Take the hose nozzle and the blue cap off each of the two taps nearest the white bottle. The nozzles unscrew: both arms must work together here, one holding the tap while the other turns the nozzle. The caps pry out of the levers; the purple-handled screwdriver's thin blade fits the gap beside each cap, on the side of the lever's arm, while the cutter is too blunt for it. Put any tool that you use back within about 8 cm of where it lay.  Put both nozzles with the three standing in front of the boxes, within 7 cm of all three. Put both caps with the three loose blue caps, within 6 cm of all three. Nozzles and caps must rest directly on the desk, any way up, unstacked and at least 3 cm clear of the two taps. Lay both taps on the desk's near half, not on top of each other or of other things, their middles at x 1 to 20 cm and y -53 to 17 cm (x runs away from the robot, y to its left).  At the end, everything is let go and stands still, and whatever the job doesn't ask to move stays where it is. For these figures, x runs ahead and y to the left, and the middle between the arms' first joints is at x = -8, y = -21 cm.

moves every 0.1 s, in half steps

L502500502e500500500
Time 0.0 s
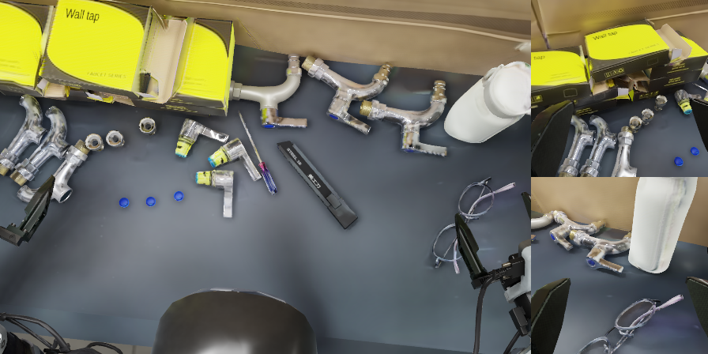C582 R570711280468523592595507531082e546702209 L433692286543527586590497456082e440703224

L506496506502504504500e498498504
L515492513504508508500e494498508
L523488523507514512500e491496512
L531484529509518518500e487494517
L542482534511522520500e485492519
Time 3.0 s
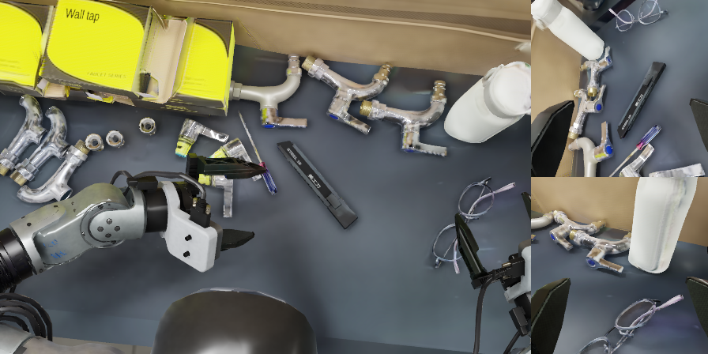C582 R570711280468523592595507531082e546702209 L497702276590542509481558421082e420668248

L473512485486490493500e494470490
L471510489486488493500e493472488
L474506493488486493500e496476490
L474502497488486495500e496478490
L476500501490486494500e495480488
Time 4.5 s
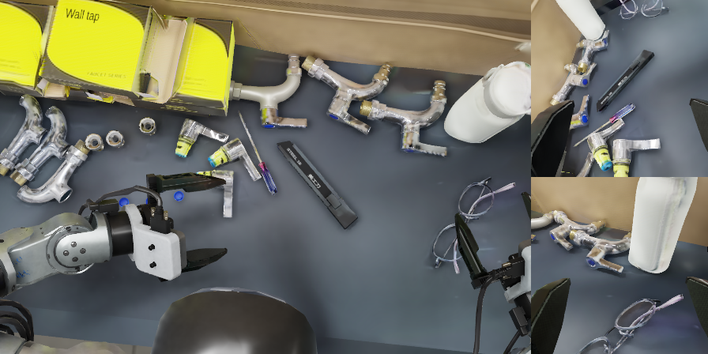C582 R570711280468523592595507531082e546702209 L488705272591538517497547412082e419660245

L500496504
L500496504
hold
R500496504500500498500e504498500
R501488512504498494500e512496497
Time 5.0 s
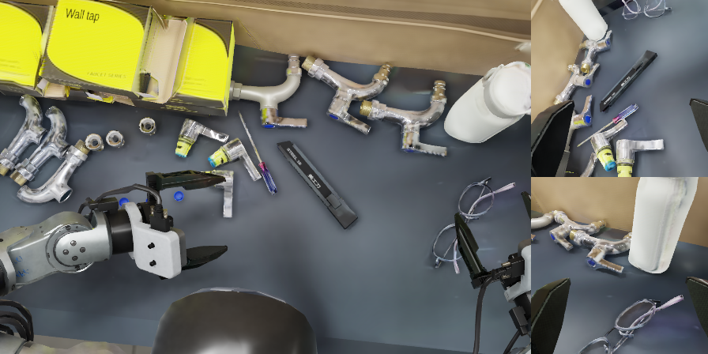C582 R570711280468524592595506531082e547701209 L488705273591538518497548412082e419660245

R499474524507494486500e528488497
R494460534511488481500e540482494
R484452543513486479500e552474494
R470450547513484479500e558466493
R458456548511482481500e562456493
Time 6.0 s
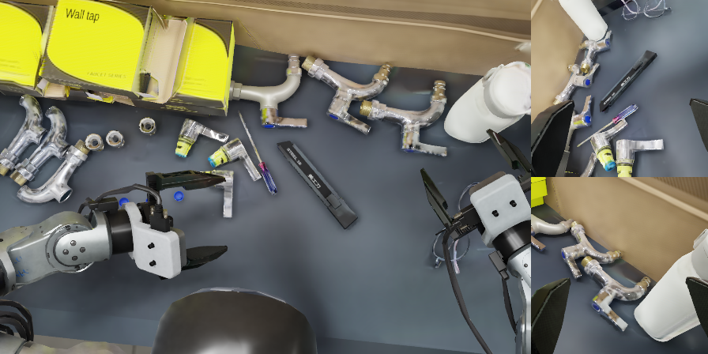C582 R556702294456531584584482550082e571682208 L488705273591538517497548412082e419660245

R474542491478506499500e536432510
R489546484476510499500e529436513
R501546480478514497500e523444513
R511542479480516497500e515452511
R515532481484514497500e510464510
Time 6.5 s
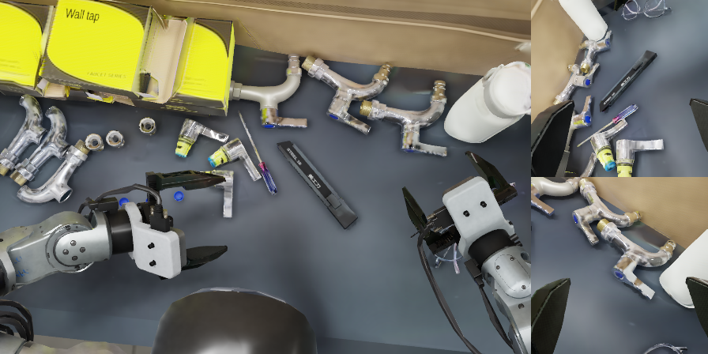C582 R554713289463548579587488548082e577669211 L488705273591538517497548412082e419660245

R516518489490510496500e506478506
R512504497498506498500e502490502
R508496504
R508494506
R508492508
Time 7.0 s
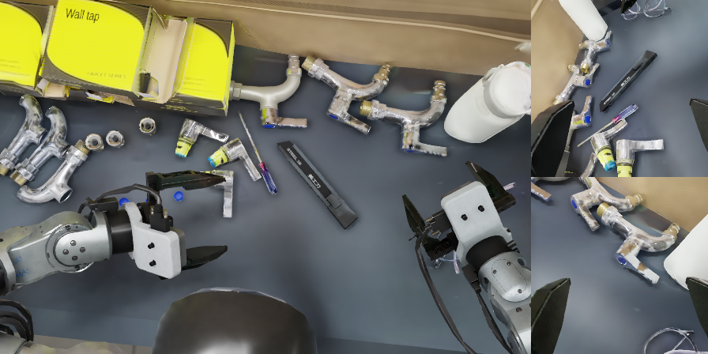C582 R554715288465551578588489546082e577667211 L488705273591538517497548412082e419660245

R508492508
R508492508
R508492508
R508492506
R504496504
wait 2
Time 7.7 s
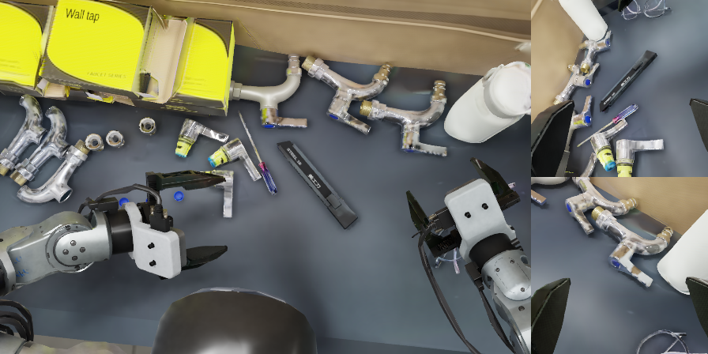C582 R555714289466550580588488545082e578667212 L488705273591538517497548412082e419660245

hold
hold
R496508510490512500460 L500500500540516510460
R493514520482522503460 L500500500583534518460
R487522521474528505471 L500502498615548527469
R489532515468532505489 L500502496621552529488
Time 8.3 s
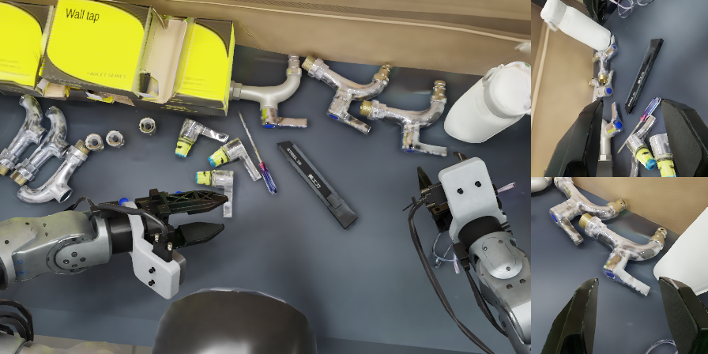C582 R554715294476555580594492534041e577669217 L487705274590539519477580445038e419660245

R488534511466532505500 L500502498623552529500
R486536511466530503500 L502500498625554527500
R490536510466530503500 L502500498625554527500
R493534512468530503500 L502500498625554527500
R494532508470528503500 L502498498615550525500
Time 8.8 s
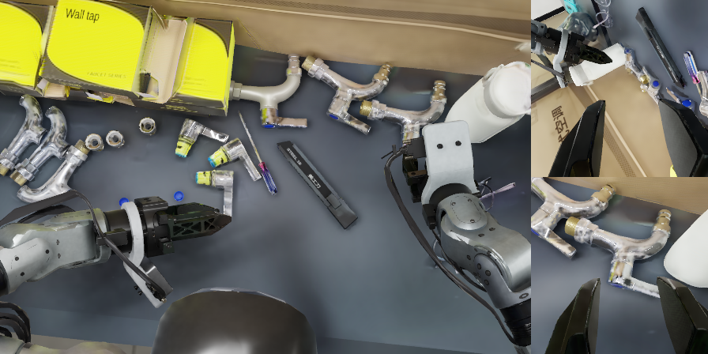C582 R551719300491570571599500512039e575676229 L486707275589540520455580539037e419659244

R494528506474524501500 L504496498601544522500
R496520506478520501500 L504494498583536516500
R498514502486512501500 L504494498552524508500
R498510502488510501500 L504496496526512503500
R494508506490510500500 L502498496508504500500
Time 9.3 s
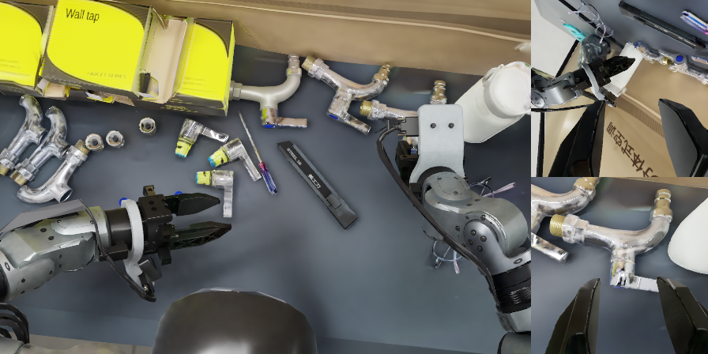C582 R551723301499578562600502499039e571679237 L486706276590539521460549577037e418659244

R490506510490510500500
R492508510488512501500 L502500496
R494508508490510500500 L502502496
R494506504492506500500e485514515 L502502496
Re490512506
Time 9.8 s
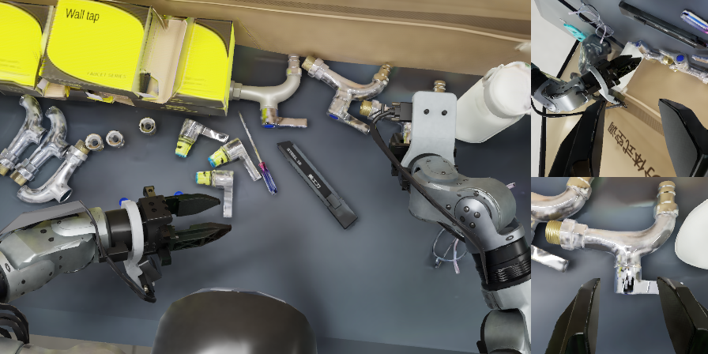C582 R549725303503583556600502491039e568681241 L487706276590539521460549578037e418659243

R498494504
R504494504
R500494504
R498496504
R498496502
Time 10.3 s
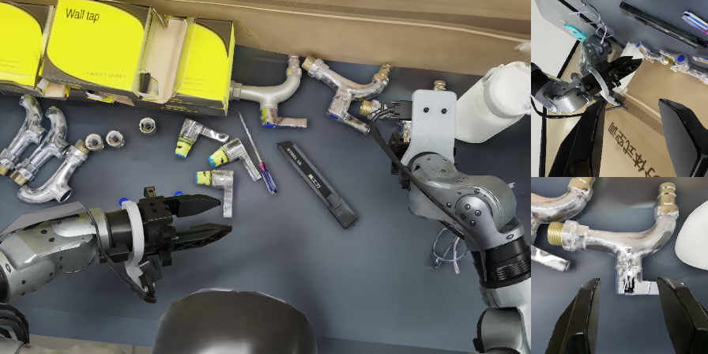C582 R550724303504583556600502491039e567681242 L487706276590539521461549578037e418659244

hold
hold
R502512508490502502500
R505524514482504503500
R508534510476504503500
R510534502478504501500
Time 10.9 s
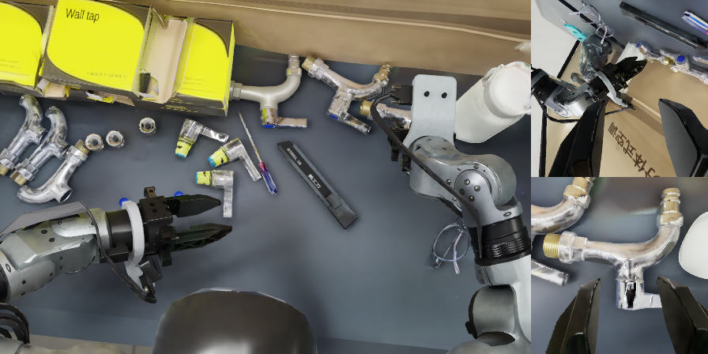C582 R550727306503587550599502489039e565680247 L487706276590539521461549578037e418659244

R508530498486502501500
R504526496492502500500e486512505
R502524498e488514503
R504520500
R508518502
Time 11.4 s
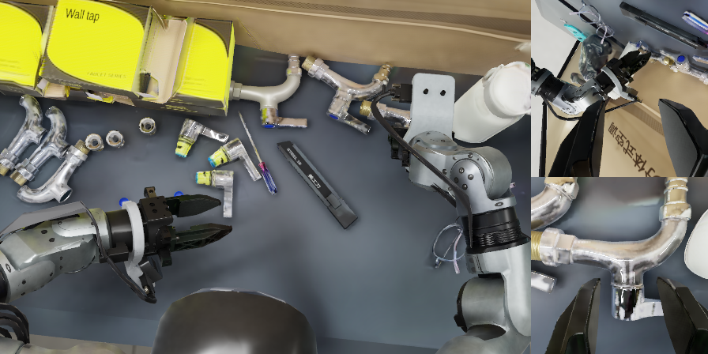C582 R551731306504589546599502488039e562681249 L487706276590539521461549578037e418659244

R502516500
R500514498
R500508498
R500508496
R500506496
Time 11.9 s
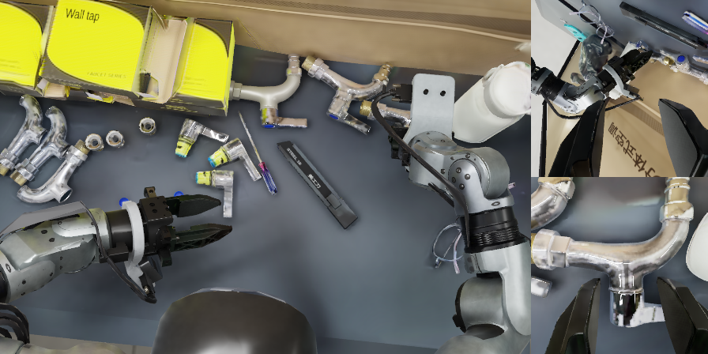C582 R551732306504589546599502488039e562682249 L487706276590539521461549578037e418659244

R498506498
R498504498
hold
hold
hold
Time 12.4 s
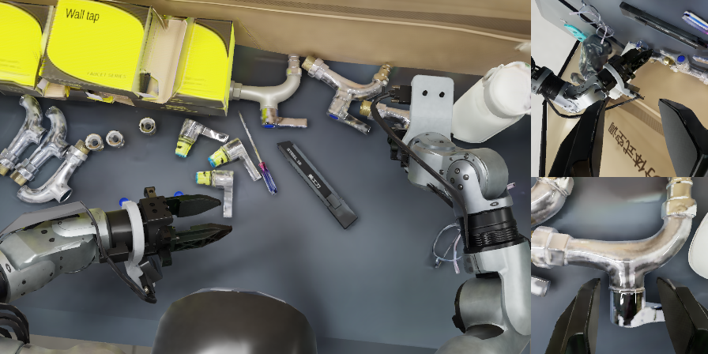C582 R551733306504589545599502488039e562682249 L487706276590539521461549578037e418659244

R500500500498500500462
R500500500498500500462
R502500500498500500477
R500500498498498500477
R500500498500498500477
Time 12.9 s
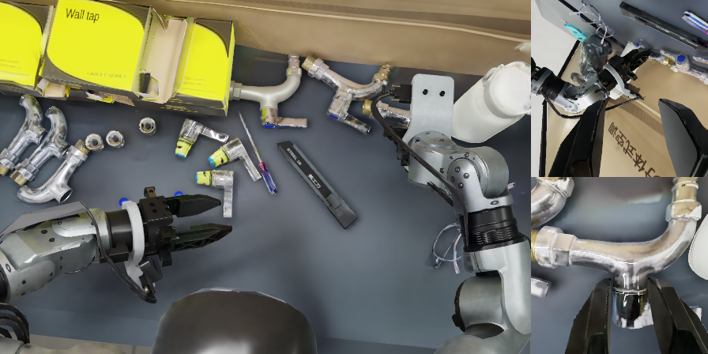C582 R551733306504589545599502488024e562682249 L487706276590539521461549578037e418659244

R500474496
R500448494504500498490
R489428482516492501490
R479422473526482505490
R469442471524466507490
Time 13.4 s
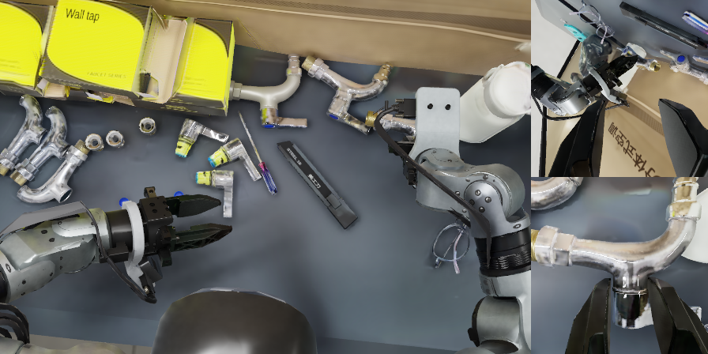C582 R550724300502587550600501495024e567681243 L487706276590539521461549578037e418659244

R459456484521458511490e519500469
R459474486514454509490e515496477
R469482485512454507490
R469486483510454506490
R469488483510454506490
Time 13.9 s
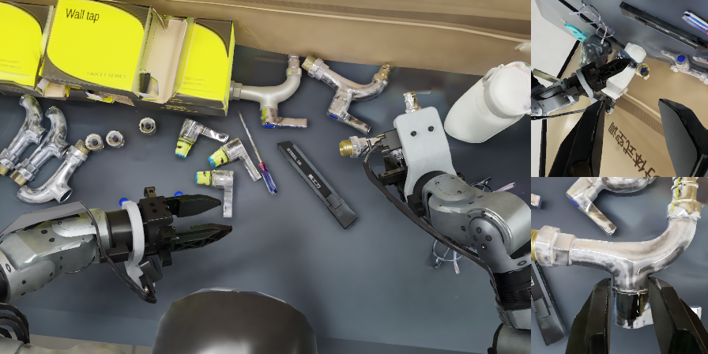C582 R542720295477582552595507530024e571679238 L487706276590539521461549578037e418659244

R467490481508454506490
R467490483510454508490
R465490484510454508490
R463490482510454508490
R463490482510454510490
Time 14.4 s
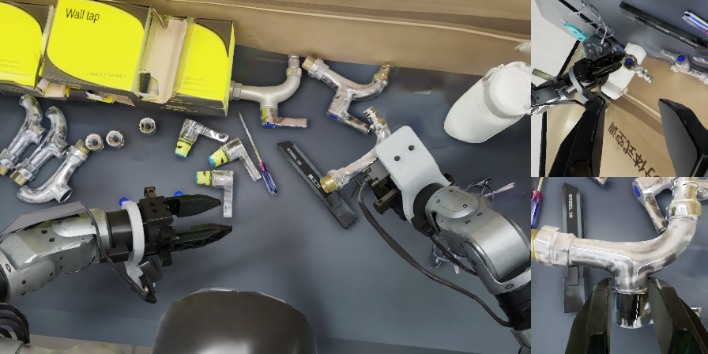C582 R536720289456579544579510561024e574674234 L487706276590539521461549578037e418659244

R465490482510454510490
R465490482510452508490
R465490482510452508490
R465490480510452508490
R467490479510452508490
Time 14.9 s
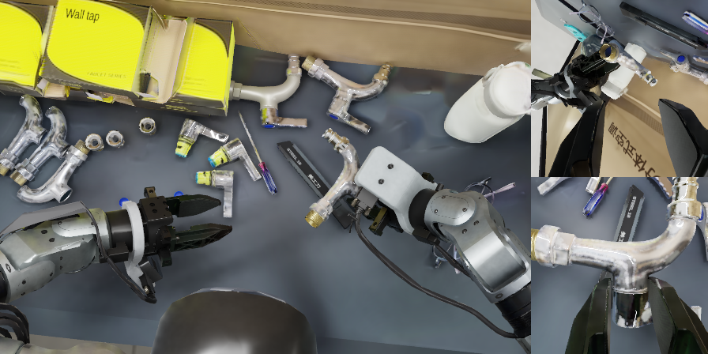C582 R528719284439574528552511585024e576671233 L487706276590539521461549578037e418659244

R469490479510452508490
R469490479510452508490
R469490479510452508490
R467490477510452508490
R467492477510452508490
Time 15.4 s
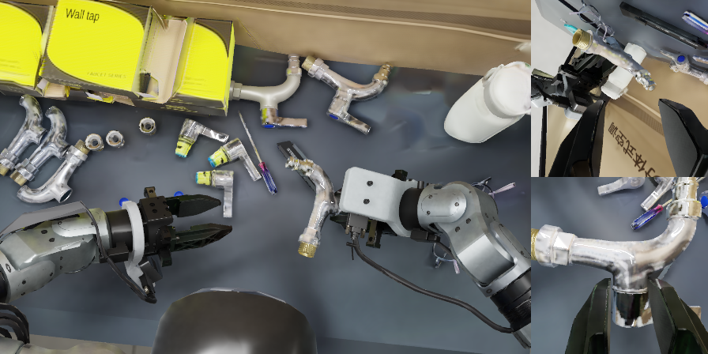C582 R521717278428569508519508598024e575672235 L487706276590539521461549578037e418659244

R469492475508452508490
R473494477508456506490
R477494481506462506490
R481494485506468506490
R488494491504480504490
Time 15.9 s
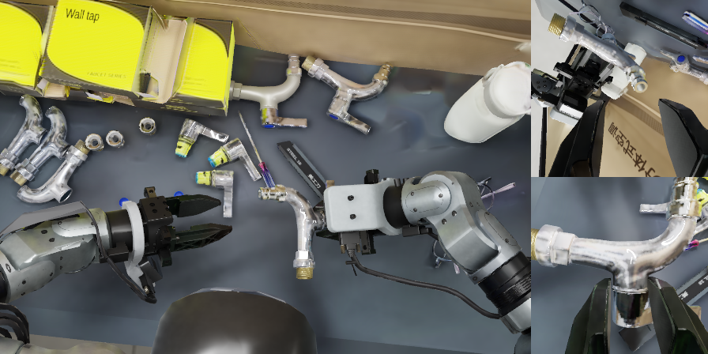C582 R516717273426566490490504599024e573674238 L487706276590539521461549578037e418659244

R490494492504482504490
R488494493504482504490
R484494491506480506490
R485494489504478504490
R488494491504480504490
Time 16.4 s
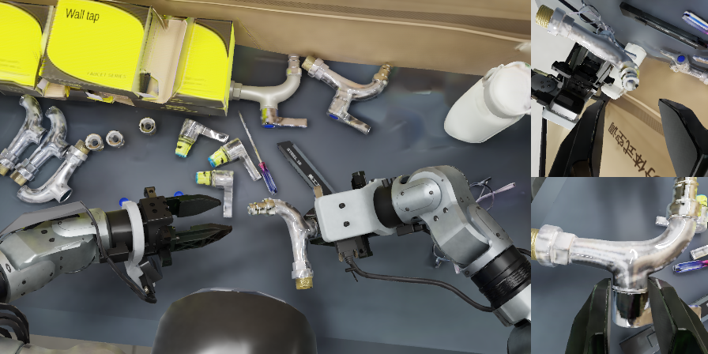C582 R514716271427566481476502597024e572675240 L487706276590539521461549578037e418659244

R492494496504488504490
R496496500502496504490
R496494502
R498496502
R496494500
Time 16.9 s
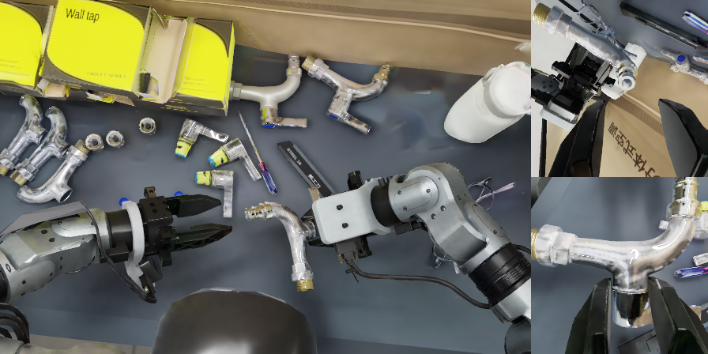C582 R513716271427565479473501596024e571675241 L487706276590539521461549578037e418659244

R496494500
R498496500
hold
hold
hold
